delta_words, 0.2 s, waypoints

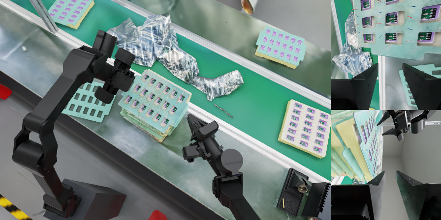R 93 646 241, -51 0 86, 0 -100 0, 21. L -139 677 400, 30 90 30, -49 42 -77, 44. Camera 855, 2 92 39, 100 -2 0

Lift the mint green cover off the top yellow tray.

R right 0 tipaway 0 close 1 L left 1 up 8 tipaway 0 open 42
